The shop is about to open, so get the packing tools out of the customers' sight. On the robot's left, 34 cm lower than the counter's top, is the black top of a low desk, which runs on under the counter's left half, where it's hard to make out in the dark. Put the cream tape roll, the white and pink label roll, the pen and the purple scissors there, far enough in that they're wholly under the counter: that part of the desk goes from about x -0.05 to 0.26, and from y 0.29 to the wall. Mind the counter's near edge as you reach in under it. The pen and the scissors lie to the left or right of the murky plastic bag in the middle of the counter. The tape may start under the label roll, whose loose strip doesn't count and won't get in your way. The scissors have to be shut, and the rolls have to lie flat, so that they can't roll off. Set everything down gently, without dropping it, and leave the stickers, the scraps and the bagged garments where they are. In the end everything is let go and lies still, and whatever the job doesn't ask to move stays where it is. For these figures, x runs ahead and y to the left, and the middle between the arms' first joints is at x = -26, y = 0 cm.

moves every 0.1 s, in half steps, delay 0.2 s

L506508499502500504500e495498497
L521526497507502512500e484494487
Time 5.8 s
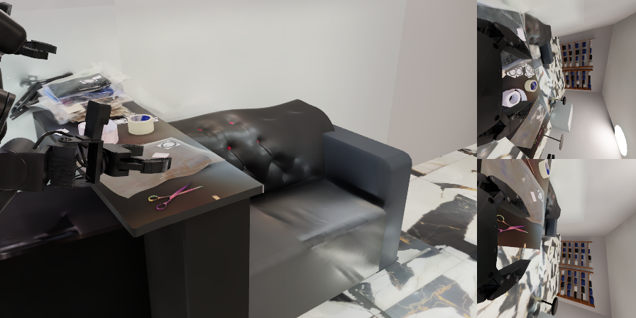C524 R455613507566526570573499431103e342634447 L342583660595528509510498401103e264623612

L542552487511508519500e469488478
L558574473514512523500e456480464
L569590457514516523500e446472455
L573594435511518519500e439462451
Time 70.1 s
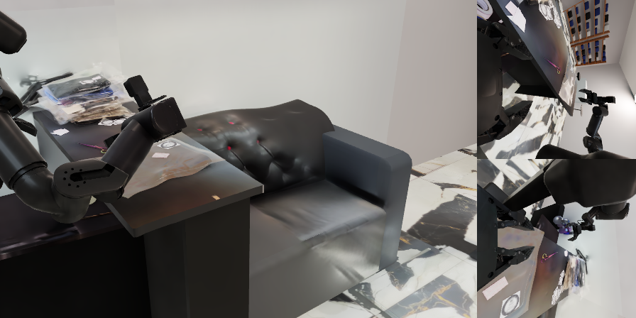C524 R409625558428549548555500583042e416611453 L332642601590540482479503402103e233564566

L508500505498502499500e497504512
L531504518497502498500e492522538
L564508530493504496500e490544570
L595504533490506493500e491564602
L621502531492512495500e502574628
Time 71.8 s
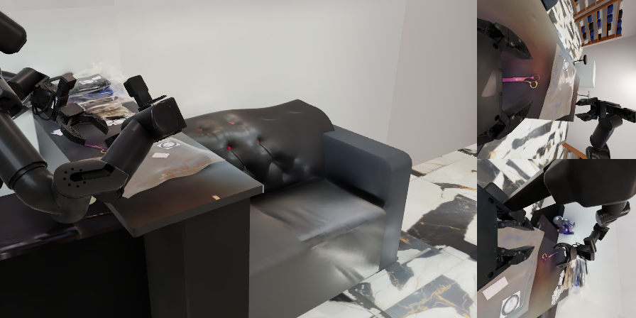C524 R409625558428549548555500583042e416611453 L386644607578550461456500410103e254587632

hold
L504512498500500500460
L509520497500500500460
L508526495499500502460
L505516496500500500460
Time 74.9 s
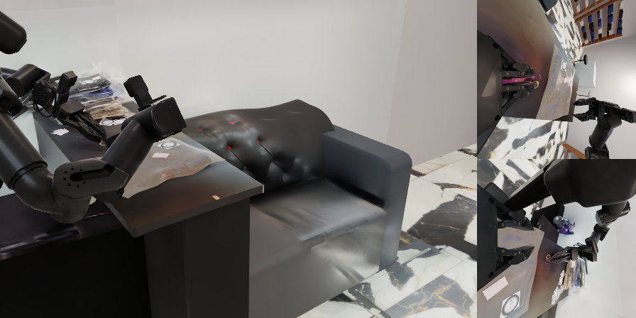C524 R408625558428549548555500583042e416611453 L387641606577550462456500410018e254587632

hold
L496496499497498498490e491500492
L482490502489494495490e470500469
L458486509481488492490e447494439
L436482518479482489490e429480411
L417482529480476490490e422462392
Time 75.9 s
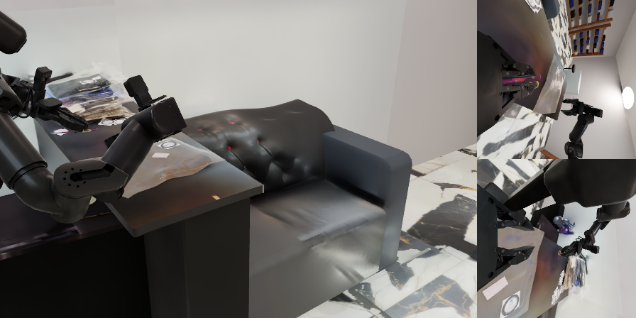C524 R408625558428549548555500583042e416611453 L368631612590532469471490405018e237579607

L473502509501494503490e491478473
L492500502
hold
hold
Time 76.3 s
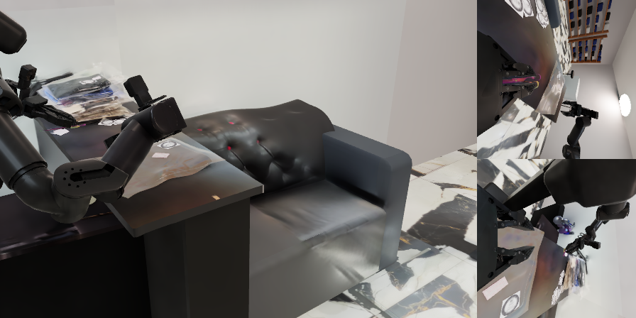C524 R408625558428549548555500583042e416611453 L361631615591533474476490403018e233572598

hold
L483508511500496500490e495502485
L438526533501490496490e491508441
L380554546501482496490e487520389
L338582521499476497490e493528353
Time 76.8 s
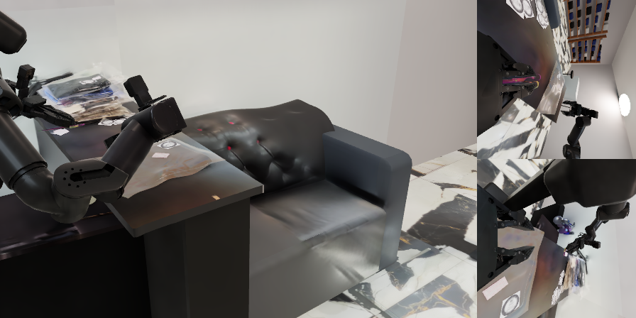C524 R408625558428549548555500583042e416611453 L358631616591531475476491403018e233573594

L335592471498478499490e509532343
L365586433496484499490e520530363
L419558440496488499490e520522410
L470526473496492499490e511510462
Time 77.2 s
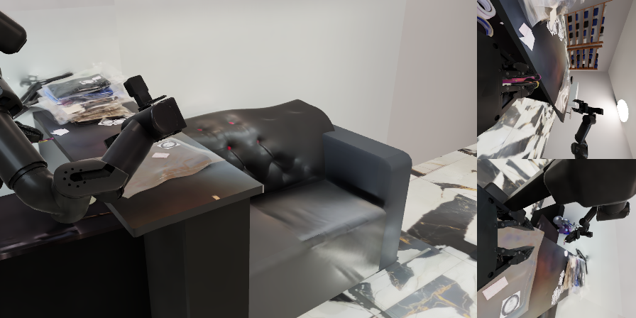C524 R408625558428549548555500583042e416611453 L325648612594530485486492401018e232577569

L494506494
hold
hold
hold
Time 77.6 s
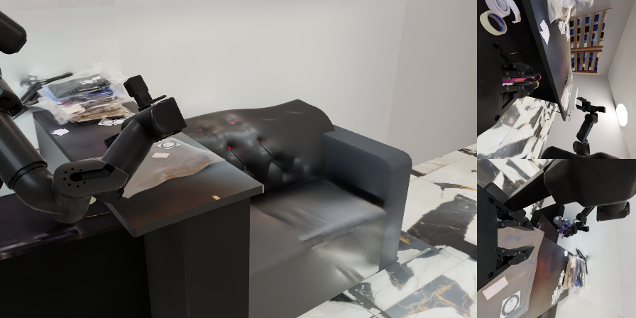C524 R408625558428549548555500583042e416611453 L321651608595529487489491401018e234580560

L502508504e501506503
L507526519500492500490e502524504
L515550536499486502490e507546507
L525576550497480501490e511570512
L538598563497476501490e520590520
L550616570496474502490e529602526
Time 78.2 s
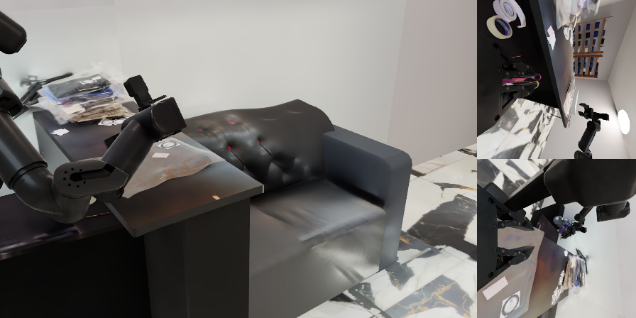C524 R408625558428549548555500583042e416611453 L323661615595530497500490401018e236588561

L562626576495472504490e540610533
L575632580495472504490e553614539
L589632580498474506490e565614547
L598630581499476509490e576608552
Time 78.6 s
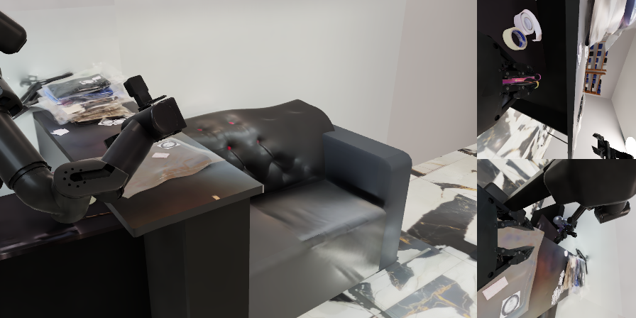C524 R408625558428549548555500583042e416611453 L333687630592535515521486403018e244608567

L605620578501480510490e583600556
L607606577502482511490e588588560
L606590576504484512490e588574560
L599572572507488512490e584558557
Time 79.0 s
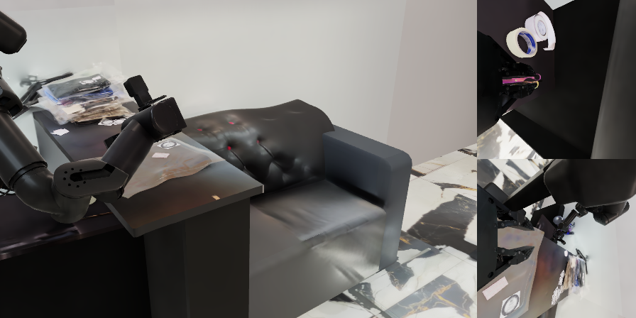C524 R408625558428549548555500583042e416611453 L350714645585543531539489408018e258627577

L586554566508490513490e578546553
L570538558508492510490e565532543
L554522545507496507490e550522533
L531512530506498506490e529512521
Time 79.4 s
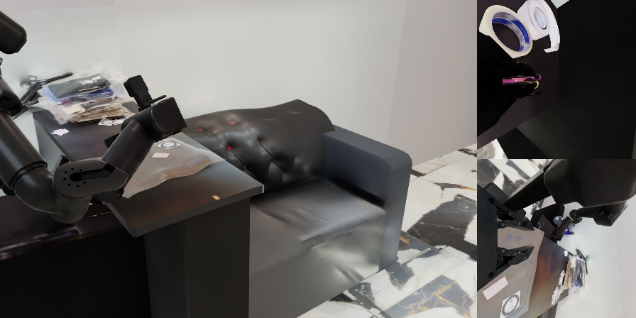C524 R408625558428549548555500583042e416611453 L364726656578549539546496412018e271636585

L513502516e512504510
L503502507
hold
hold
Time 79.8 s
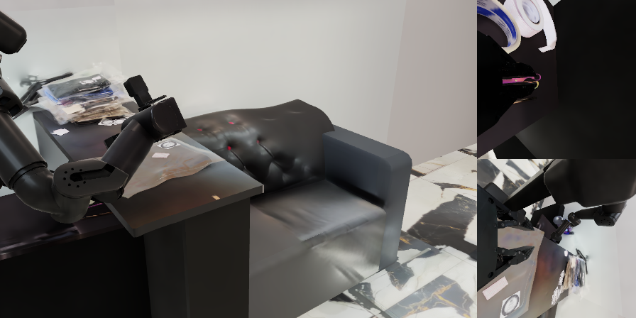C524 R408625558428549548555500583042e416611453 L370728661576550541548500412018e277639589

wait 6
L500510500
L500518500
L501520498
L505516496
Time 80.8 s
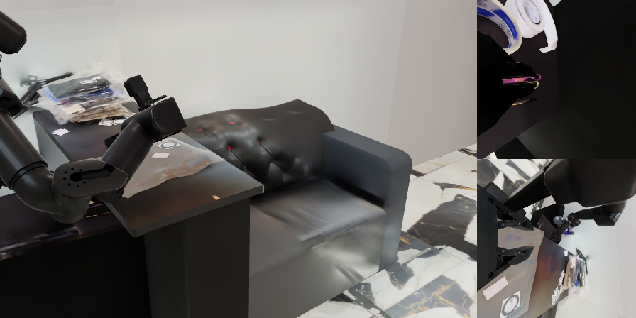C524 R408625558428549548555500583042e416611453 L369730661576550542548501412018e278639589

L505512496e509500515
L505510496e505500518
L501506498500500500514
L498506499498500499514
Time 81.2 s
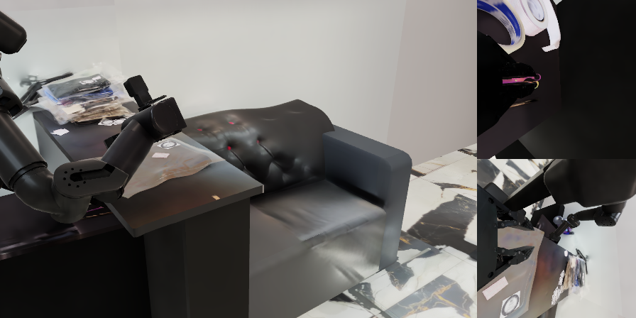C524 R408625558428549548555500583042e416611453 L370733661576550542548500412018e281640591

L497506498497500501511
L497506498499500502505
L497504498
L495504497
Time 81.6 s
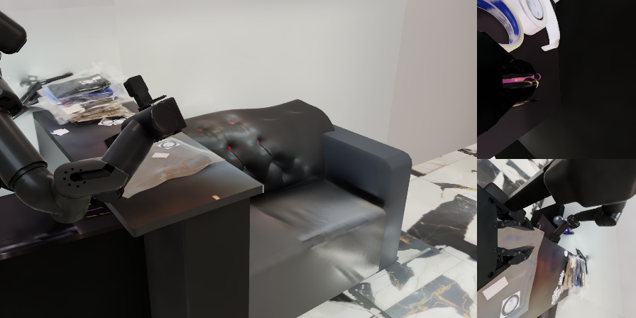C524 R408625558428549548555500583042e416611453 L371733661576549541548500412029e281640592

L495504497
L491494496499500502513
L487482494499500502513
L487472494500500500509
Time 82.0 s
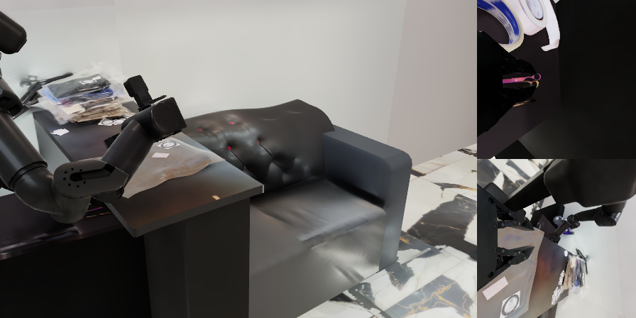C524 R408625558428549548555500583042e416611453 L370733661576550541548500412033e280639592

L491466496
L491468499
L494478501
L501488503e489494510
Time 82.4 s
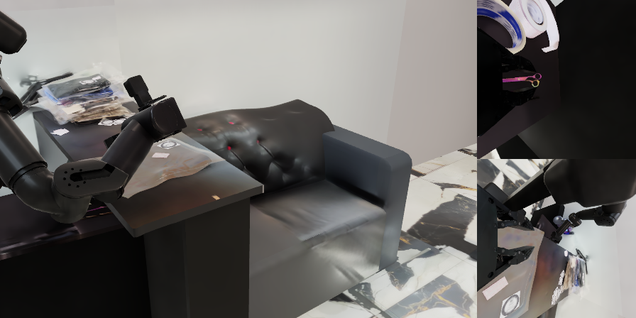C524 R408625558428549548555500583042e416611453 L368729659576551541548500412042e275638591

L502492504e496496509
L506492502
L504494501
L506494502
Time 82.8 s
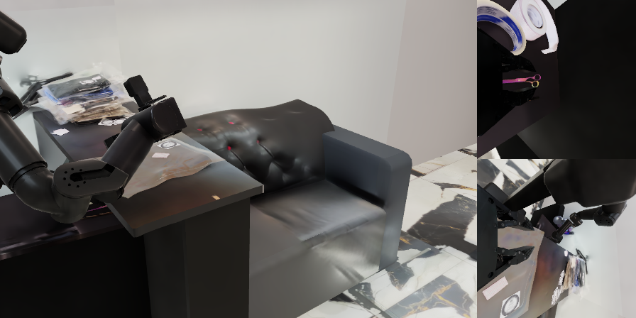C524 R408625558428549548555500583042e416611453 L367728659575551541548500412042e272636591

L506494502
L504496501
L502496501
hold
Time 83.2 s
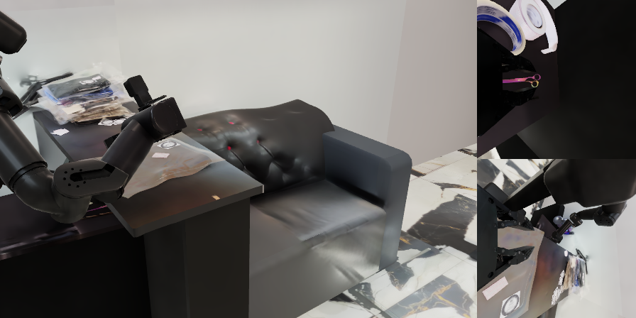C524 R408625558428549548555500583042e416611453 L367727659576551541548500412042e272636591

hold
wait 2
L498496496503500499500e493496503
L487482484509502497500e474484514
L467468462514506497500e450464529
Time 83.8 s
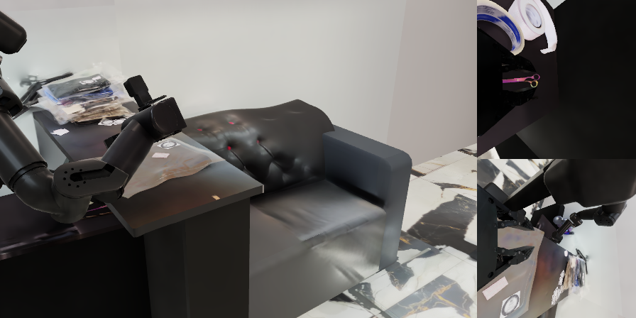C524 R408625558428549548555500583042e416611453 L367726660576550542548500412042e271635592

L440466435511506498500e429444542
L410466411507504497500e423428552
L377474396497502501500e427416557
L352482401488496507500e437412559
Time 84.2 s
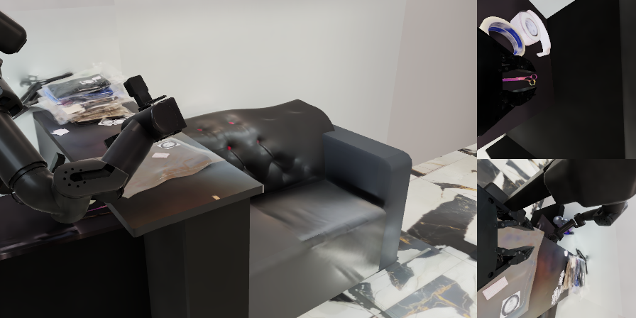C524 R408625558428549548555500583042e416611453 L358716651579540547549506413042e261626599

L344488417483492511500e451416557
L361490438485492512500e468432546
L404496461491494511500e483456530
L457500482494498506500e493480514
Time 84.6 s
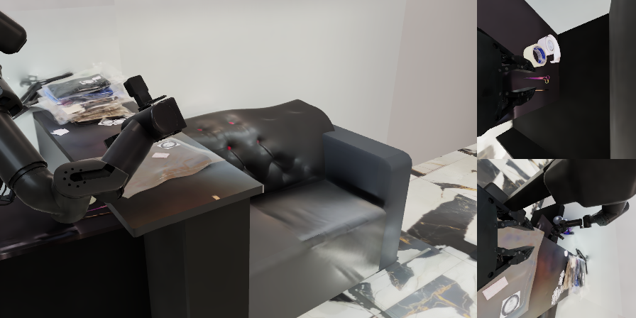C524 R408625558428549548555500583042e416611453 L333711637575545548554501416042e251613608

L490502493
hold
hold
hold
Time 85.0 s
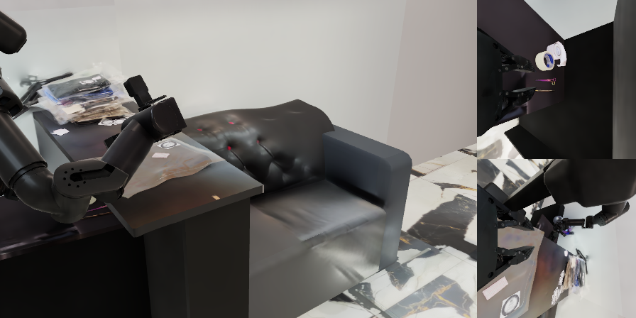C524 R408625558428549548555500583042e416611453 L325711634572549548555500417042e250609611

hold
hold
hold
hold
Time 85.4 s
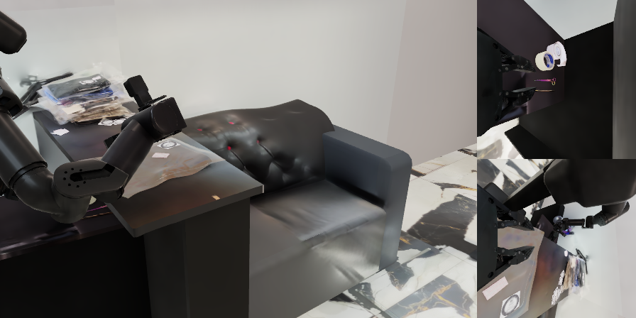C524 R408625558428549548555500583042e416611453 L325711634572549548555500417042e250609611

hold
hold
hold
hold
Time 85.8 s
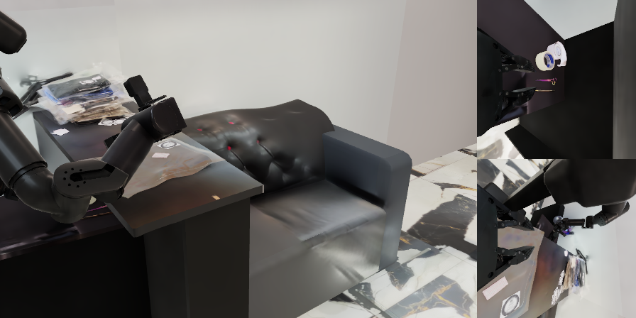C524 R408625558428549548555500583042e416611453 L325711634572550548555500417042e250609611

hold
hold
hold
hold
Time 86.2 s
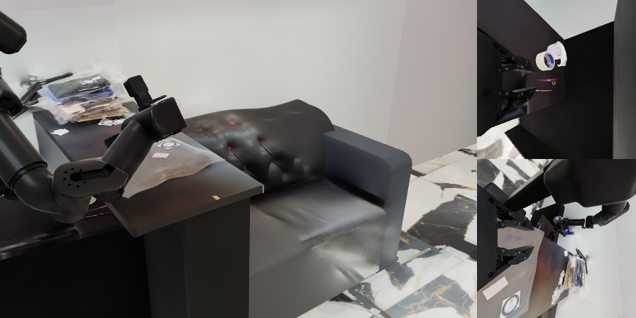C524 R408625558428549548555500583042e416611453 L325711634572550548555500417042e250609611

done
